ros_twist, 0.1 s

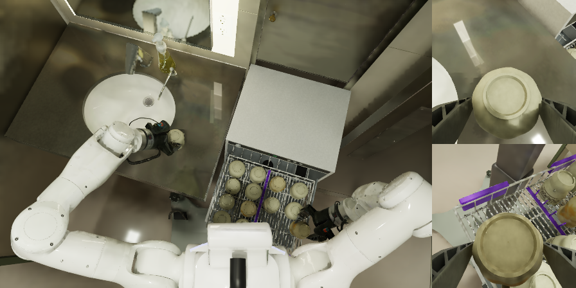R 123 -274 -25, -28 56 -78, 73 65 20, 64. L 442 228 75, 32 -45 -83, -76 -65 5, 66. Camera 80 46 1135, 31 2 -95, 3 -100 -1

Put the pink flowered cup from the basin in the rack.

right_twist: {linear: {x: -0.010, y: 0.016, z: -0.002}, angular: {x: 0.04, y: 0.14, z: -0.72}}
right_gripper: {position: 0.054}
left_twist: {linear: {x: -0.173, y: -0.248, z: 0.002}, angular: {x: -0.03, y: 0.04, z: -0.73}}
left_gripper: {position: 0.055}
